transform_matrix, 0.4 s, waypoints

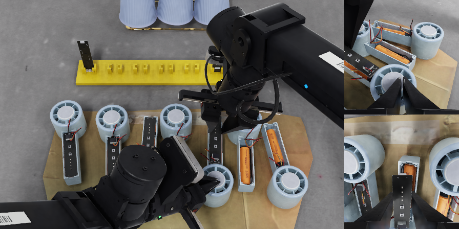R 387 -76 75, -1 22 -98, -2 -98 -22, 20. L 280 -61 77, 43 -76 -49, -87 -49 0, 0. Camera 2 -1 700, 55 1 -83, 1 -100 0
right matrix: 1.000 -0.024 -0.006 0.387 -0.022 -0.975 0.221 -0.076 -0.011 -0.221 -0.975 0.075; gripper: 0.020
left matrix: 0.244 -0.871 0.426 0.280 -0.426 -0.491 -0.760 -0.061 0.871 0.003 -0.491 0.077; gripper: 0.000

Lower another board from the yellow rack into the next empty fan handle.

right matrix: 1.000 -0.016 0.027 0.390 -0.022 -0.973 0.229 -0.075 0.023 -0.230 -0.973 0.066; gripper: 0.007
left matrix: 0.239 -0.871 0.429 0.277 -0.417 -0.491 -0.765 -0.060 0.877 0.004 -0.480 0.058
